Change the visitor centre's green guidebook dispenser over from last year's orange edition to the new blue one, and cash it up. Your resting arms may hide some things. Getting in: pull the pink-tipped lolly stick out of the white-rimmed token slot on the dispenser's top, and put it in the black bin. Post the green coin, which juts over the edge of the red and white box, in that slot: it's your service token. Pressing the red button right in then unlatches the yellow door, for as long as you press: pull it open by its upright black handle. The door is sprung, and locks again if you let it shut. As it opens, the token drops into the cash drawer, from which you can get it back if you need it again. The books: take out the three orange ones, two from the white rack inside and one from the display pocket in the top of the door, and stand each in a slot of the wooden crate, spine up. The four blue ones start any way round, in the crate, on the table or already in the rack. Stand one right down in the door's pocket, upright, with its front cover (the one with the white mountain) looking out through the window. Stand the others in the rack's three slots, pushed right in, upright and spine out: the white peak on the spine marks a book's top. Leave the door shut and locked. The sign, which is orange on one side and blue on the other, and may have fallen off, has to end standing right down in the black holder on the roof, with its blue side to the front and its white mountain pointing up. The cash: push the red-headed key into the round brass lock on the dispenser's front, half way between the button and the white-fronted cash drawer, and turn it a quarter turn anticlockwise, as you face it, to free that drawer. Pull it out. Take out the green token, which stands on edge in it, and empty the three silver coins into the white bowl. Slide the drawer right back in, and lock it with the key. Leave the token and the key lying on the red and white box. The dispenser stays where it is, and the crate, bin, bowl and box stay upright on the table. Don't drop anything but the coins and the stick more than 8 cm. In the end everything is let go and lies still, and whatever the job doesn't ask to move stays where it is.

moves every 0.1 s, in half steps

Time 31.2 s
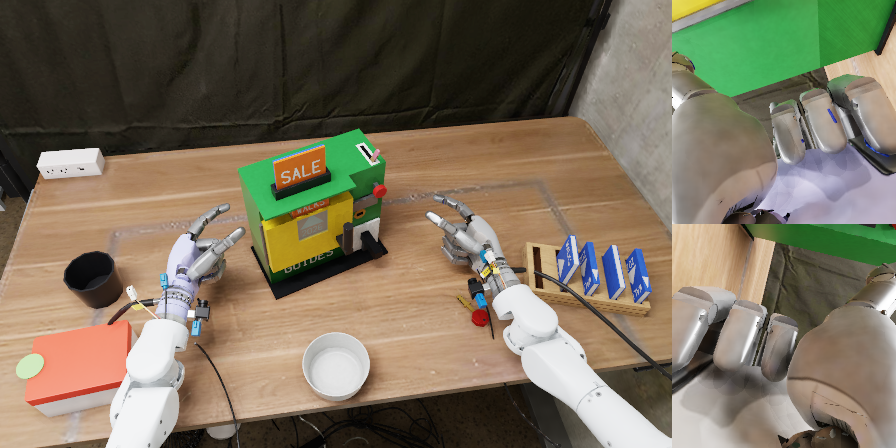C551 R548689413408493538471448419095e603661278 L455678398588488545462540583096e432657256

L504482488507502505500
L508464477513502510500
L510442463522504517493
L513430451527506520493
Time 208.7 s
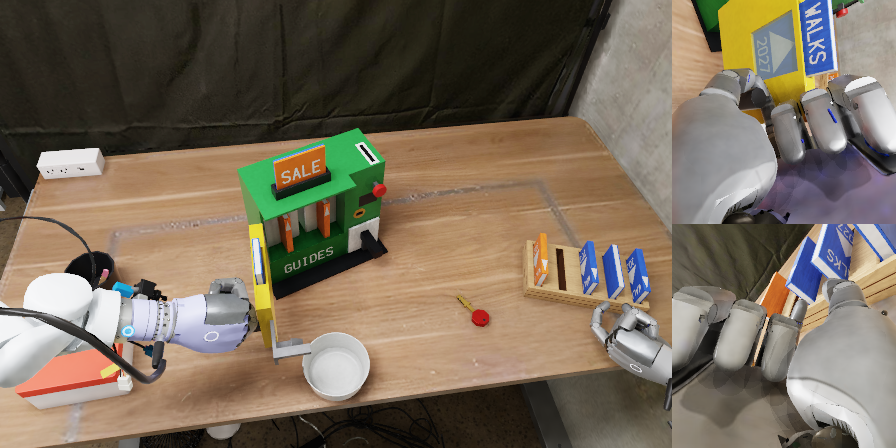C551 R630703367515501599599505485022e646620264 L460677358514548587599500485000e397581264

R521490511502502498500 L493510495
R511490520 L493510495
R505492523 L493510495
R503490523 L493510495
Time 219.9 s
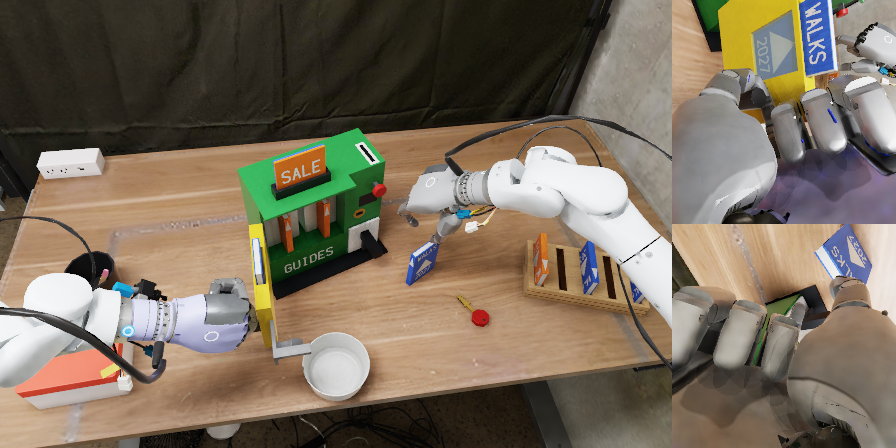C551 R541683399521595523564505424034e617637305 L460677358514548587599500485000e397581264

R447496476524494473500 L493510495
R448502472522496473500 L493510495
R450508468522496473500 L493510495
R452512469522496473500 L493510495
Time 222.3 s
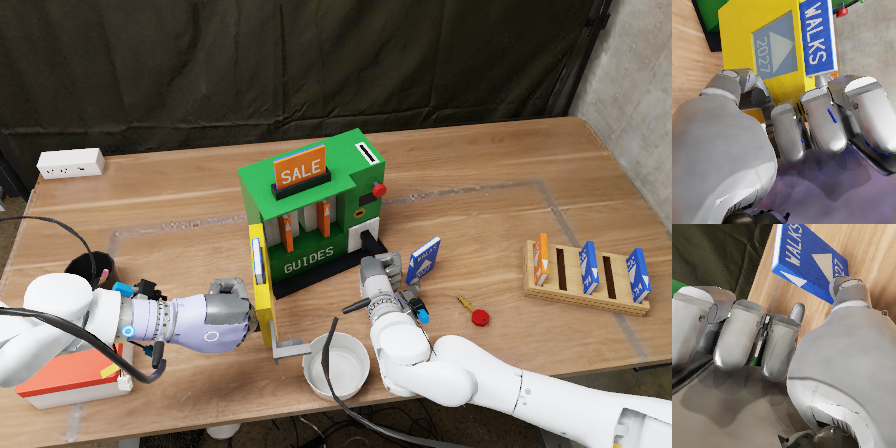C551 R534704389571526565566505425034e600656292 L460677358514548587599500485000e397581264

Re497506491 L493510495
R502502498 L493510495
L493510495
L493510495
L493510495
L493510495
L493510495
L493510495
L493510495
L493510495
L493510495
R509504507 L493510495
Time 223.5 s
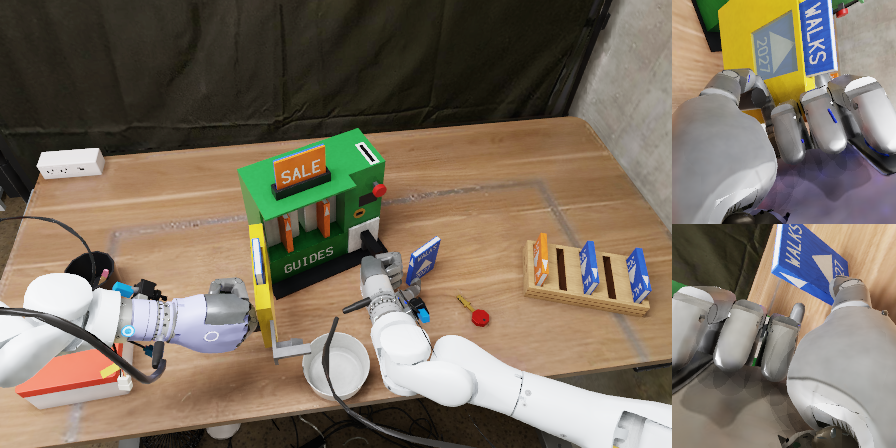C551 R535704389571526565566505425034e599657292 L460677358514548587599500485000e397581264

R518508517 L493510495
R527510522 L493510495
R529508525 L493510495
R518502517502502500464 L493510495
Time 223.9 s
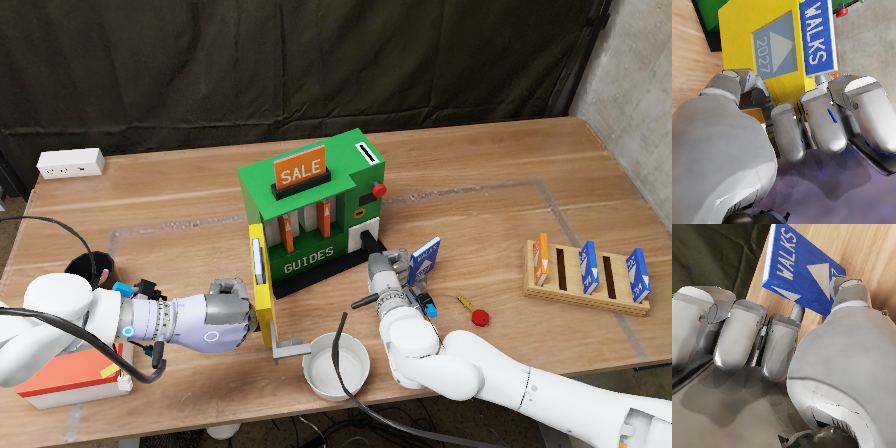C551 R539706392571526565566505425021e601656292 L460677358514548587599500485000e397581264

R509500509502502500464 L493510495
R502500502500500500494 L493510495
R500500502500500500495 L493510495
R500498502500500500495 L493510495
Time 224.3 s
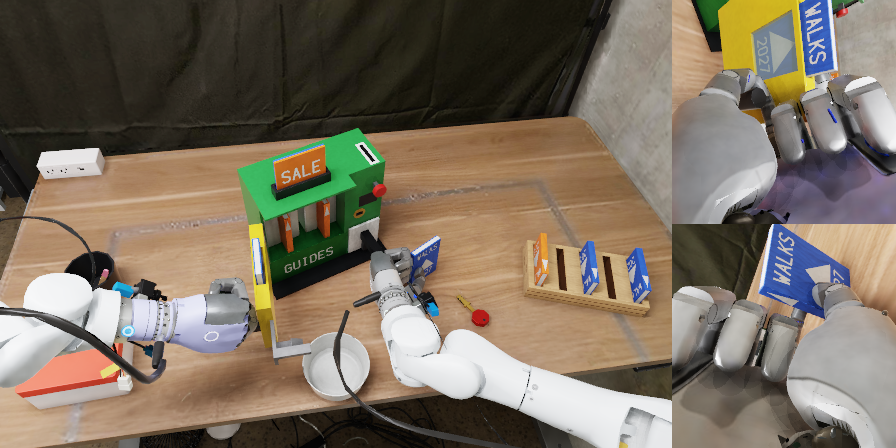C551 R539706393572526565566505425008e602656292 L460677358514548587599500485000e397581264

R500474502 L493510495
R500450502 L493510495
R484444496504486501495 L493510495
R472454486504472501495 L493510495
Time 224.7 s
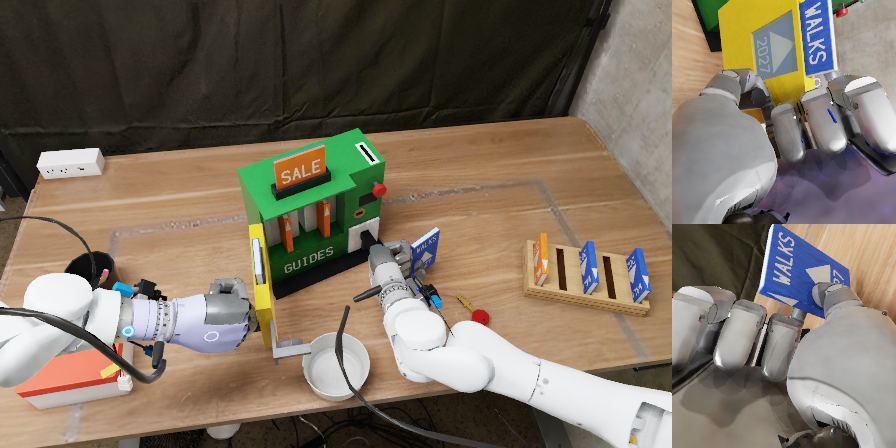C551 R537698392568525569570505429008e605654293 L460677358514548587599500485000e397581264

R462472470500464500495 L493510495
R455478465500462500495 L493510495
R453484465500462500495 L493510495
R455486465500462500495 L493510495
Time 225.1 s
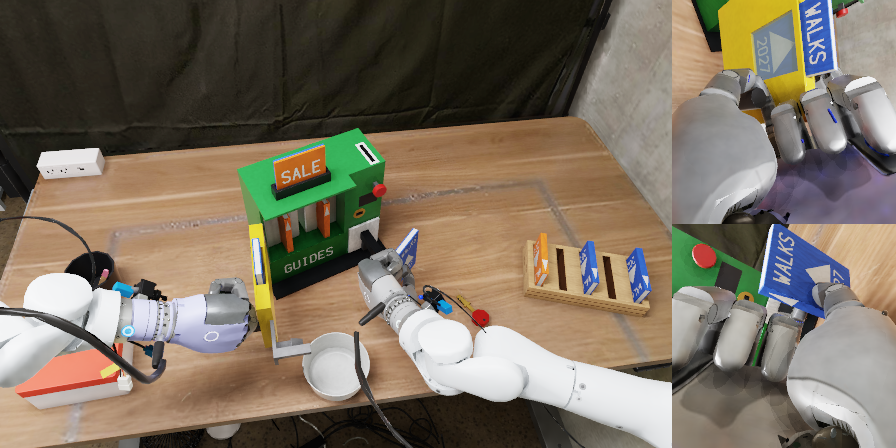C551 R528694385547526585587505450008e615649292 L460677358514548587599500485000e397581264

R454486473502462500495 L493510495
R453484477502462500495 L493510495
R452488485500462500495 L493510495
R450488495502462500495 L493510495
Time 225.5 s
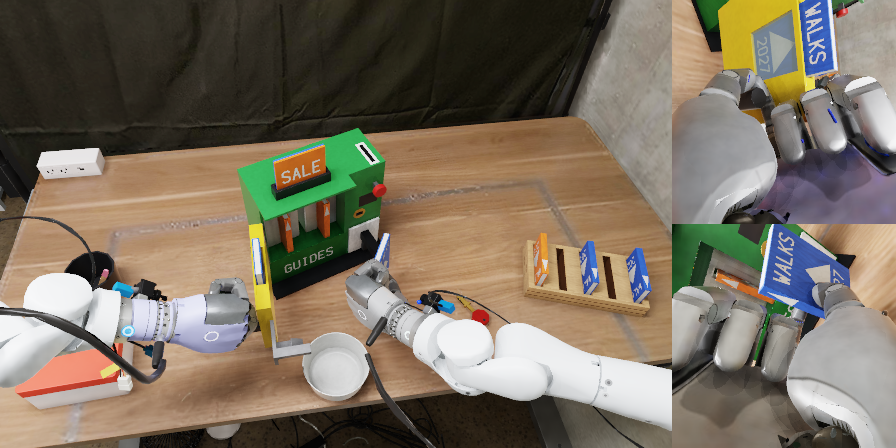C551 R518692380521526594597506476008e621643293 L460677358514548587599500485000e397581264

R453486505502462500495 L493510495
R454488511502464500495 L493510495
R457486518502464500495 L493510495
R457486520502464500495 L493510495
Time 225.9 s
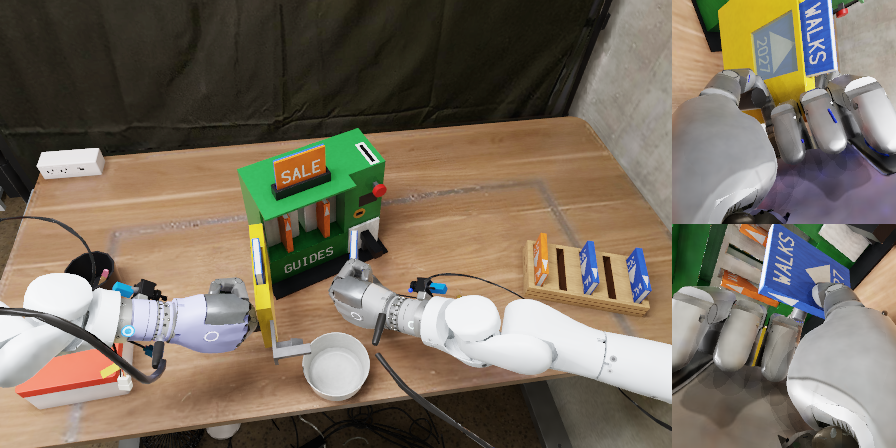C551 R507691380494526596600507504008e622638298 L460677358514548587599500485000e397581264

R462482525504464501495 L493510495
R462480527502464500495 L493510495
R462478527502464498495 L493510495
R463474531502464498495 L493510495
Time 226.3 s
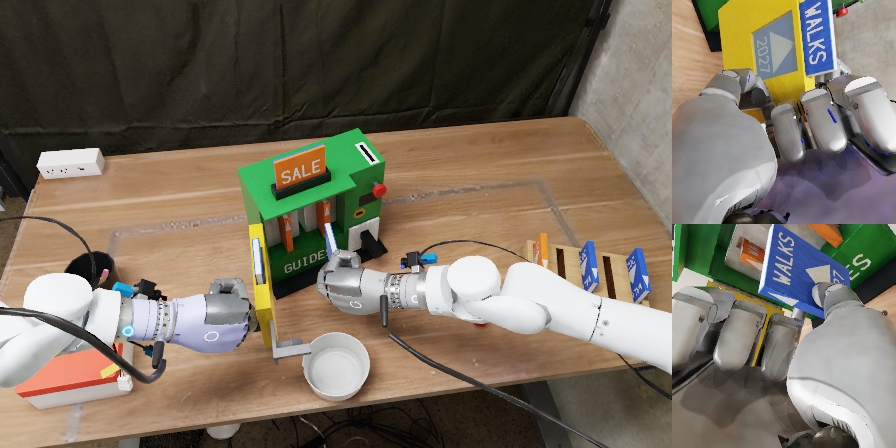C551 R499688383468526591595507531008e619635305 L460677358514548587599500485000e397581264

R469476534502468498495 L493510495
R476478537502474498495 L493510495
R483482530502480498495 L493510495
R488488527502490500495 L493510495
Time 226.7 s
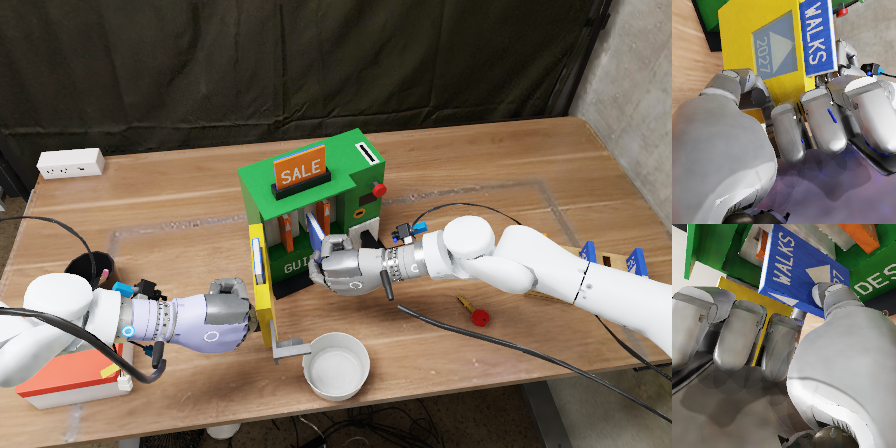C551 R494685388453526585588505547008e614632311 L460677358514548587599500485000e397581264

R491494523 L493510495
R491498519 L493510495
R491498517 L493510495
R492496515 L493510495
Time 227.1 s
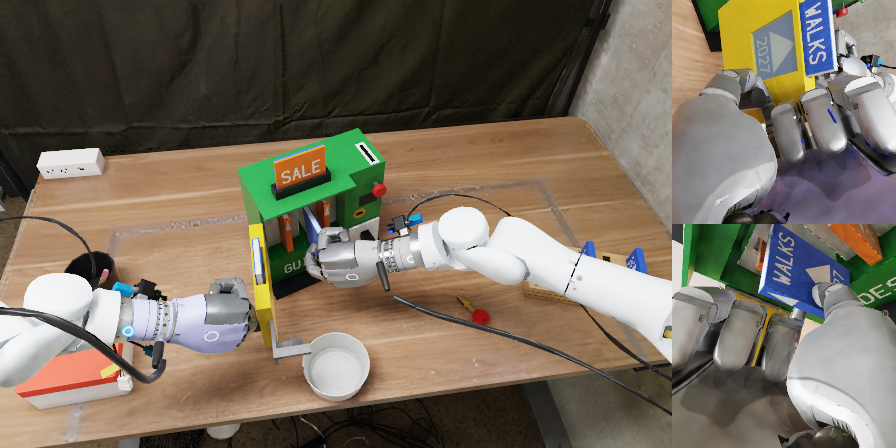C551 R493685391453526584588506547008e612632313 L460677358514548587599500485000e397581264

R492496515 L493510495
R494496513 L493510495
R497496508 L493510495
R497496504 L493510495
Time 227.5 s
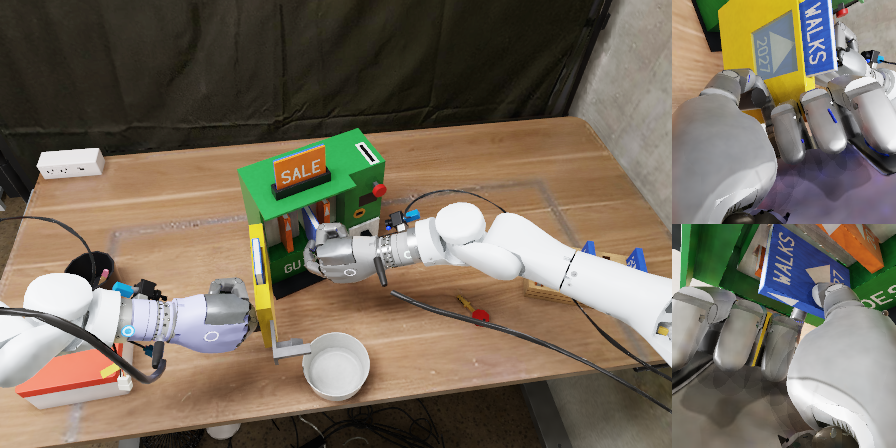C551 R492684393453526584588506547008e610632314 L460677358514548587599500485000e397581264

L493510495
L493510495
L493510495
L493510495
L493512495
L493510495
L493510495
L493510495
L493510495
L493510495
L493510495
R497506504497496506495 L493510495
R495512507494492511495 L493510495
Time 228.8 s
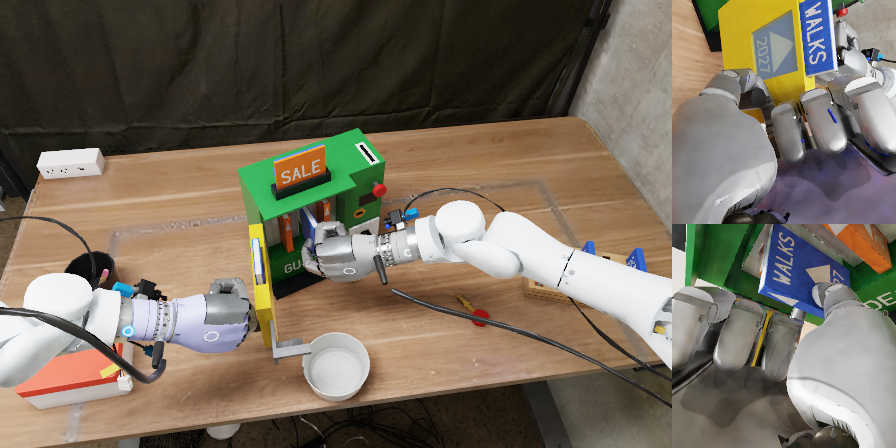C551 R491684393449525583586509550008e609632315 L460677358514548587599500485000e397581264

R499514510495496509495 L493510495
R502512510 L493510495
R499504508 L493510495
R495500509 L493510495
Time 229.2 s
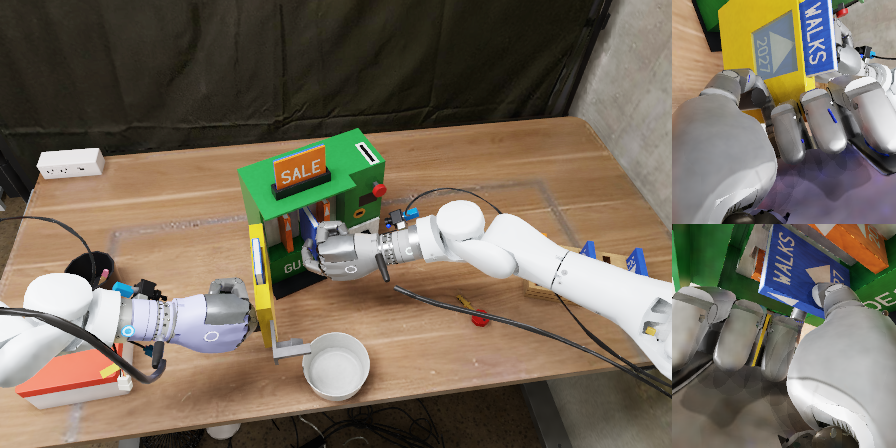C551 R490686395448525582585512551008e607633315 L460677358514548587599500485000e397581264

R494498511 L493510495
R496498512 L493510495
R497498510 L493510495
R497498506 L493510495
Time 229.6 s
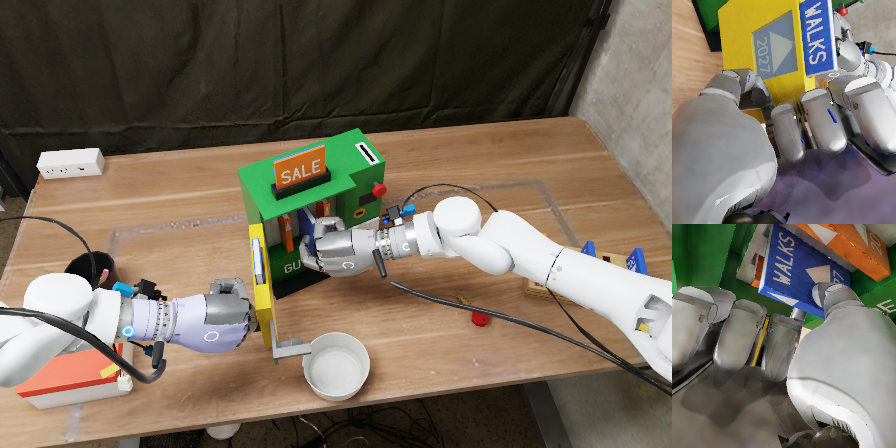C551 R489685397448525582585512551008e605633316 L460677358514548587599500485000e397581264

L493510495
L493510495
L493510495
L493510495
L493510495
L493510495
L493510495
L493510495
L493510495
L493510495
L493510495
L493510495
R499500506 L493510495
R496500512 L493510495
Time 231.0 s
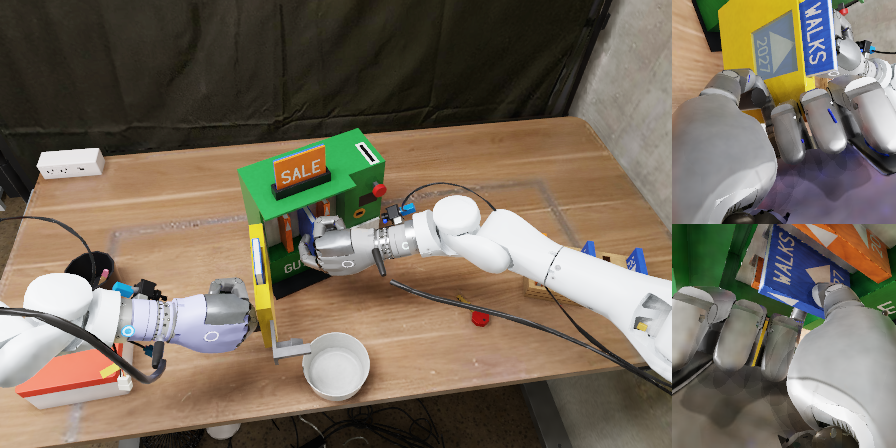C551 R489686398448525582585512551008e604633317 L460677358514548587599500485000e397581264

R494500515 L493510495
R492498515 L493510495
R495498509500500500520 L493510495
R497498504500500500520 L493510495
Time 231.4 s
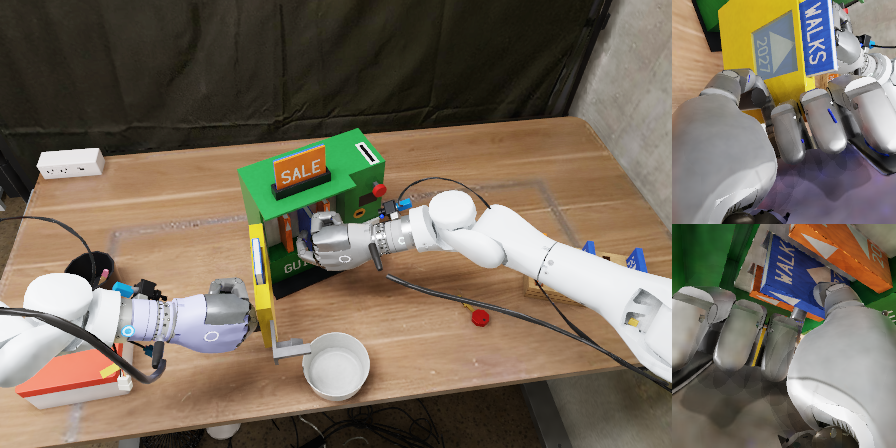C551 R488685400448525582585512551015e602633318 L460677358514548587599500485000e397581264

R500500502500500500514 L493510495
L493510495
L493510495
L493510495
L493510495
R510500473 L493510495
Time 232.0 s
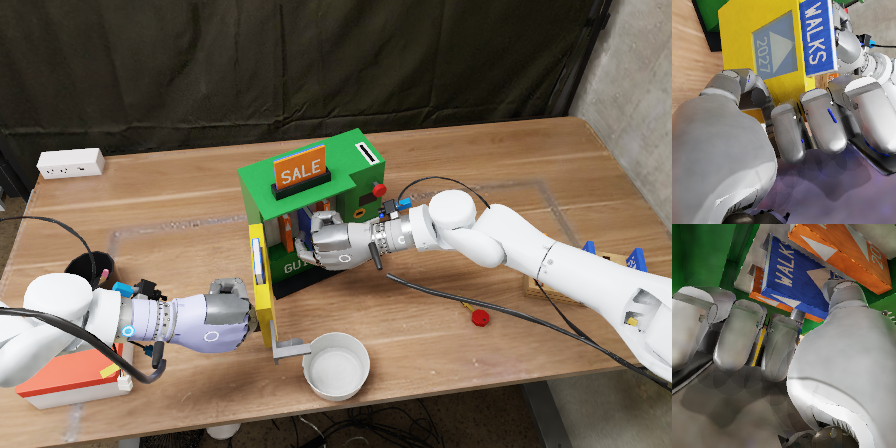C551 R488685400448525582585512551023e603633318 L460677358514548587599500485000e397581264

R524500451 L493510495
R520506461505504495488 L493510495
R509508483510508489488 L493510495
R499504492512510490484 L493510495
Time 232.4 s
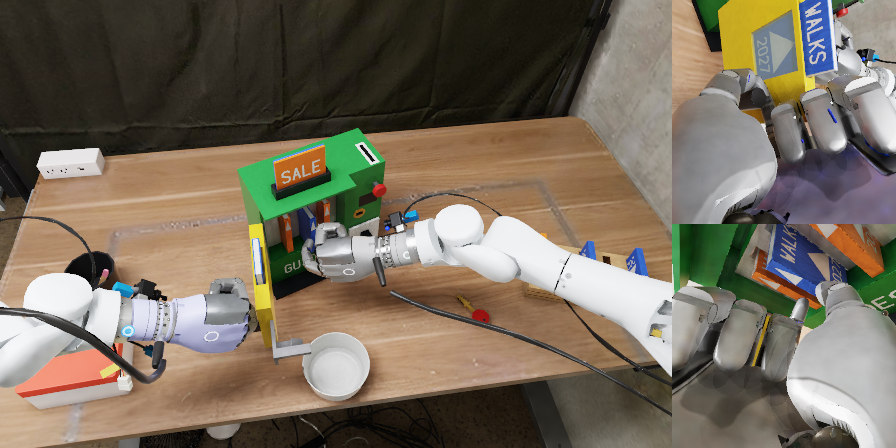C551 R491685395453523585588506547006e609633315 L460677358514548587599500485000e397581264

R503506494512510490489 L493510495
R497508504507506493500 L493510495
R492506513 L493510495
R489502523 L493510495
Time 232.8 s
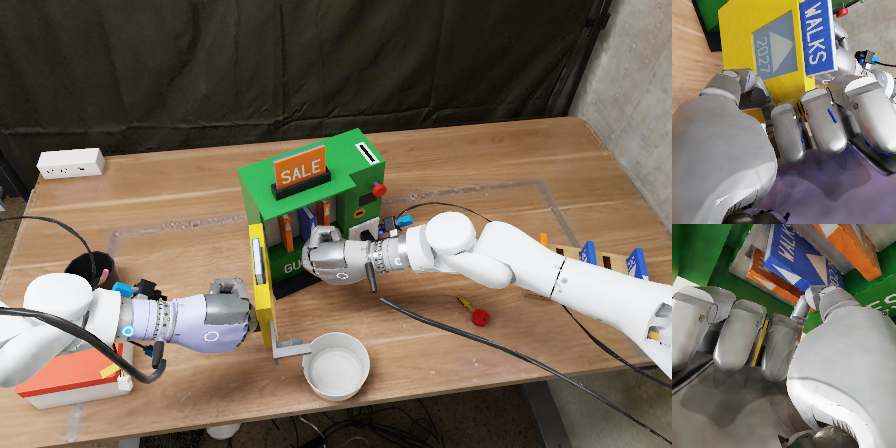C551 R490687396457521588590500544000e608633315 L460677358514548587599500485000e397581264

R490500527 L493510495
R490498527 L493510495
R490500527 L493510495
R493500519 L493510495
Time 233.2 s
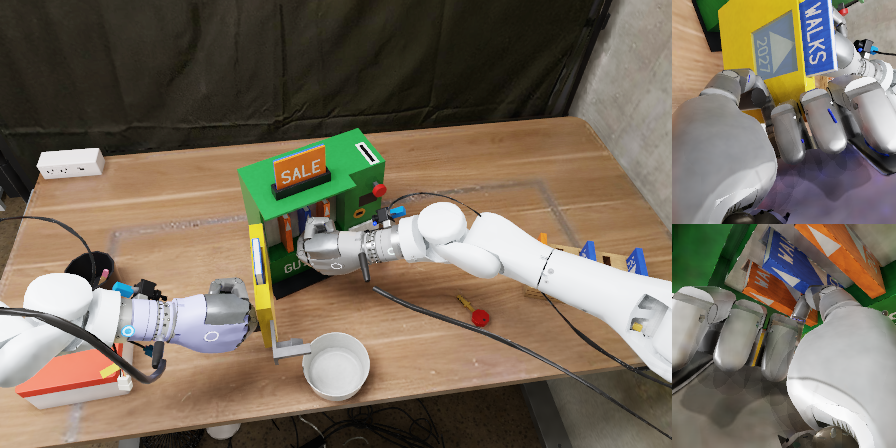C551 R488687401456521588590500545000e604633317 L460677358514548587599500485000e397581264

R498500512 L493510495
R512500488 L493510495
R525500465 L493510495
R538498459496510501514 L493510495
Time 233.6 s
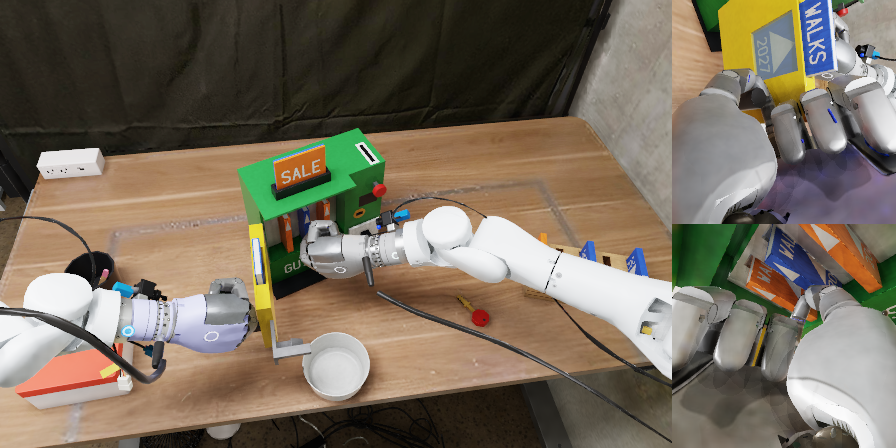C551 R490686397458521588590500543001e607633315 L460677358514548587599500485000e397581264

R545498468491518503511 L493510495
R541494496493524503513 L493510495
R532494515493524503508 L493510495
R523494520493520503500 L493510495
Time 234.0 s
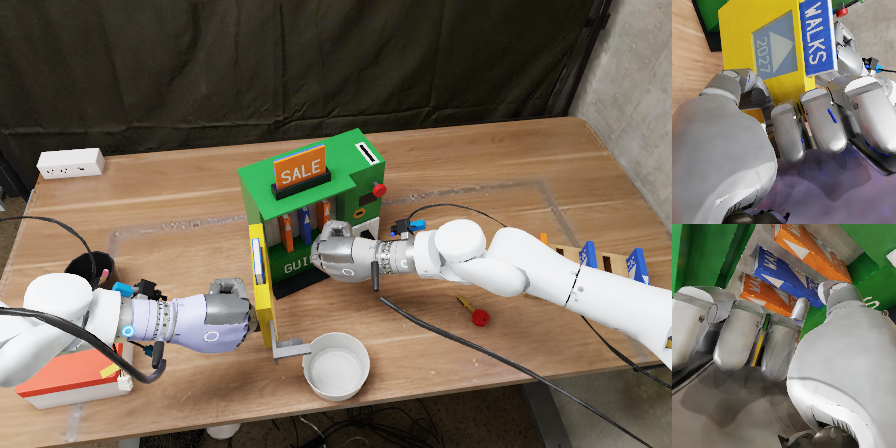C551 R497685397472525593596504528016e613634311 L460677358514548587599500485000e397581264

R516496515498512502500 L493510495
R506500513 L493510495
R500502514 L493510495
R495500518 L493510495
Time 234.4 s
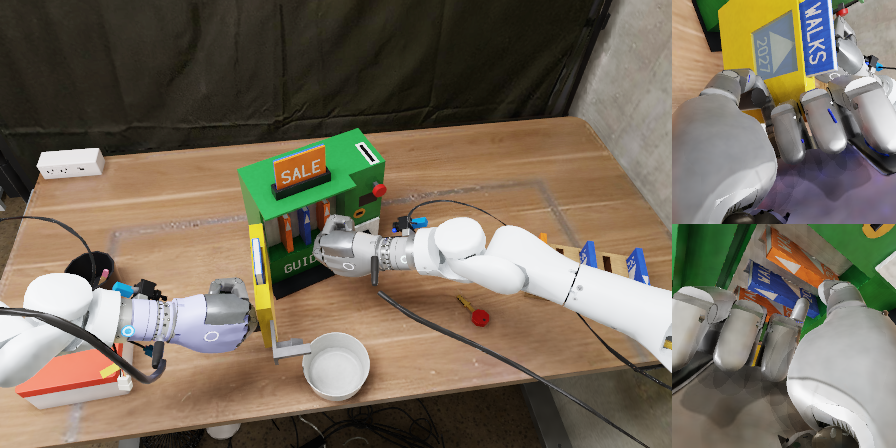C551 R498685400475526593597505525016e612634311 L460677358514548587599500485000e397581264

R495498518 L493510495
R496500516 L493510495
R498502516 L493510495
R496500514500502500500 L493510495
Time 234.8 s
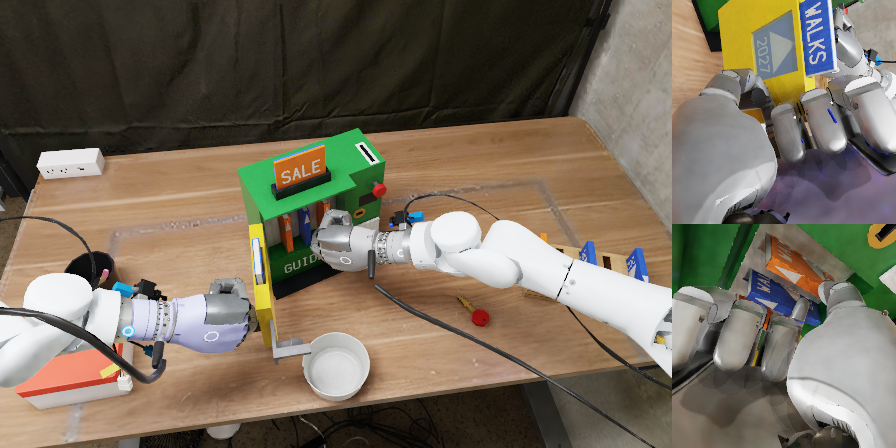C551 R497685403475525593597505525016e610634313 L460677358514548587599500485000e397581264

R499500508 L493510495
L493510495
L493510495
L493510495
L493510495
L493510495
L493510495
L493510495
L493510495
L493510495
L493510495
L493510495
L493510495
R497500510 L493510495
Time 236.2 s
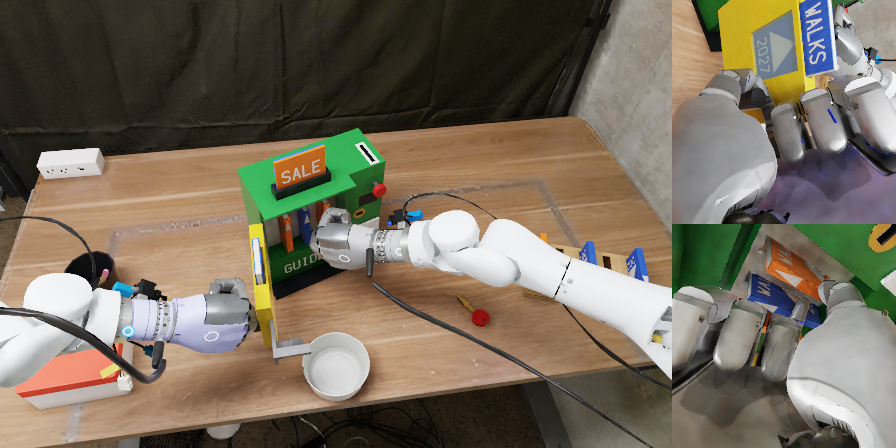C551 R497685404476525594597505524016e609634313 L460677358514548587599500485000e397581264

R493502517 L493510495
R491498517 L493510495
R494496511 L493510495
R495496509 L493510495
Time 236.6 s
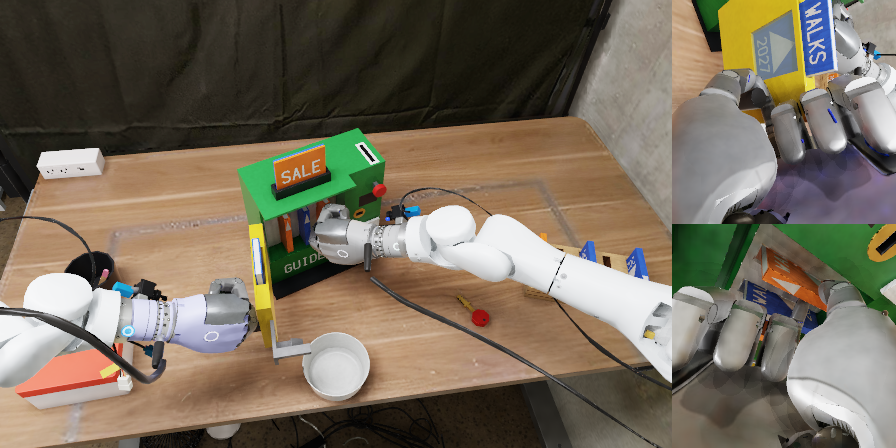C551 R497686406476526594597505523016e607634314 L460677358514548587599500485000e397581264

R492498511 L493510495
R490498515 L493510495
R492498515 L493510495
R492496513 L493510495
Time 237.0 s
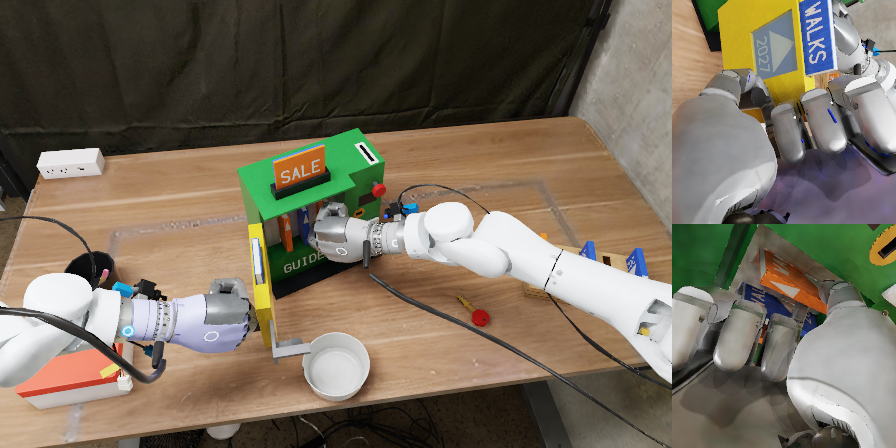C551 R496686408475527593597505524016e606634315 L460677358513548587599500485000e397581264

R492496511502500500482 L493510495
R495496509502500500482 L493510495
R499494508502500500493 L493510493
R499492508502502500493 L495510493
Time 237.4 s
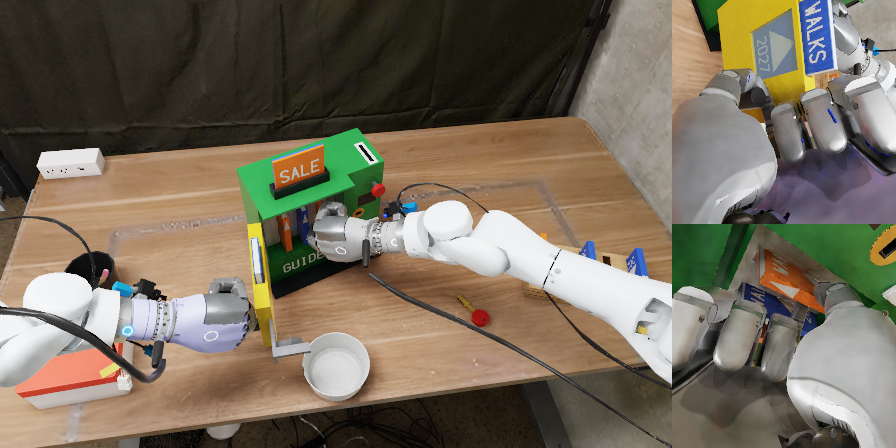C551 R495686408474527593597505525010e605634316 L459677358513548587599500485000e397581264

R499492508502502500493 L495510493
R499494506 L493510493
R499494508 L493510493
R499494508 L495510493
R499494508 L495510493
R499494506 L493510493
R499494508 L493510493
R499494508 L495510493
R499494508 L495510493
R499494508 L493510493
R499494506 L493510493
R499494506 L495510493
R499494508 L495510493
R499494508 L493510493
R502492502502492500493 L493510493
R505492497502484500493 L495510493
R509492491502472500494 L495510493
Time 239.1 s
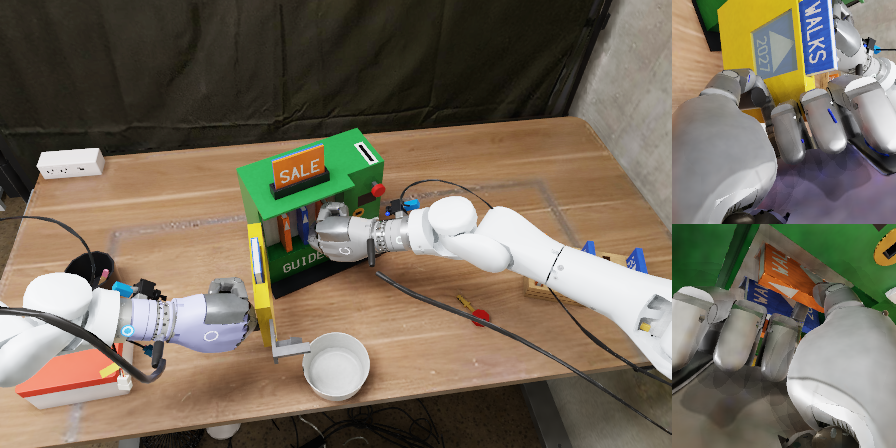C551 R495686407466527590594506533008e606633316 L459677358513548587599500485000e397581264

R514494488502464500495 L493510493
R523494467502474500495 L493510493
R530496450502486500500 L495510493
R520500461500492500496 L495510493
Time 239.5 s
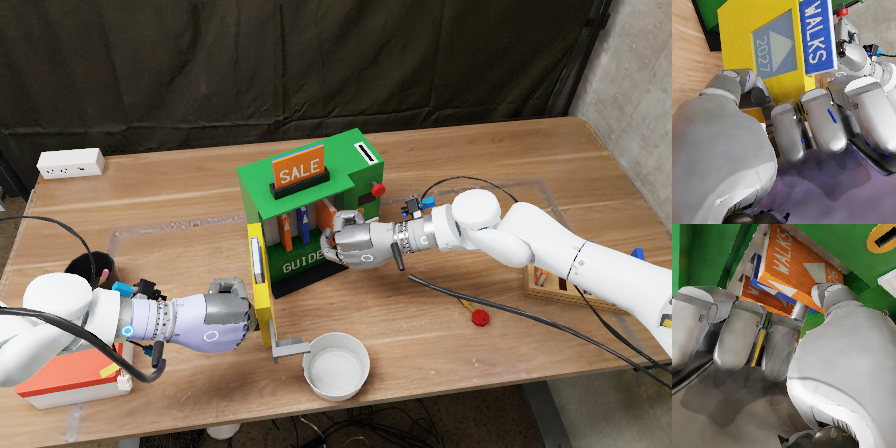C551 R500685400453526584588505548007e611630315 L459677358513548587599500485000e397581264

R521498467499500506496 L493510493
R522492463500506512496 L493510493
R524496461500506510496 L495510493
R515496466499504508496 L495510493
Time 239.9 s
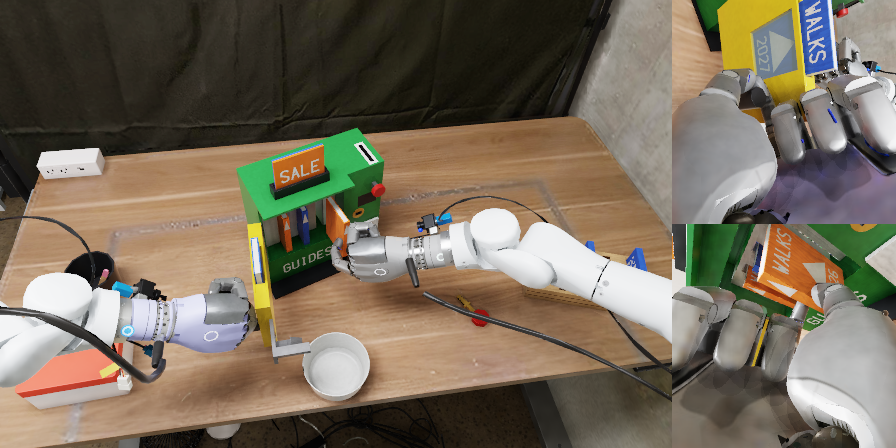C551 R505685394454524586589510544007e618631309 L459677358513548587599500485000e397581264

R514494476498506512496 L493510493
R513494482500508512496 L493510493
R513502484499508510496 L495510493
R508500485499506510496 L495510493
